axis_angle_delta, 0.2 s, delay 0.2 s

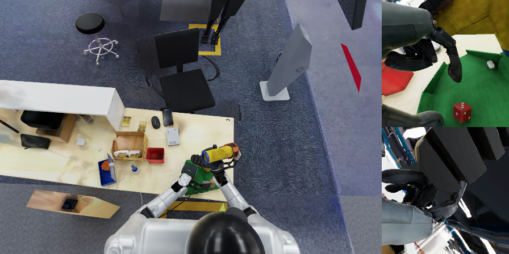R 370 -96 424, -31 10 95, 93 25 28, 54, tips 23 86 132, 2 163 142, -23 94 76, -48 99 82, -69 120 74. L 358 8 51, 4 -3 -100, -91 40 -5, 38, tips 20 -62 78, 10 -142 140, -18 -101 65, -33 -120 76, -54 -128 64. Camera 46 55 1357, 45 -2 -89, -1 -100 2

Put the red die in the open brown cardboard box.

right position: 0.0 0.0 0.0; gripper: 0.5; thumb: 0.0 0.0 0.0; index: 0.0 0.0 0.0; ring: 0.0 0.0 0.0
left position: -0.3 -0.1 -3.0; rotation: 0.77 -0.36 -0.53 12.0; gripper: 3.6; thumb: 0.0 0.0 0.0; index: 0.0 0.0 0.0; middle: 0.0 0.0 0.0
